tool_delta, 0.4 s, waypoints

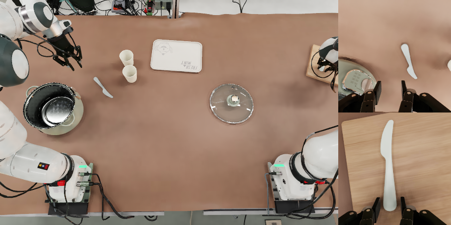R 908 997 662, 13 97 19, 84 -1 -55, 39. L -462 879 585, 24 91 -35, 92 -9 39, 39. Camera 1033, 1 93 36, 100 -1 0

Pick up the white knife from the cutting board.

R504499500501502498499 L477453482517510560502
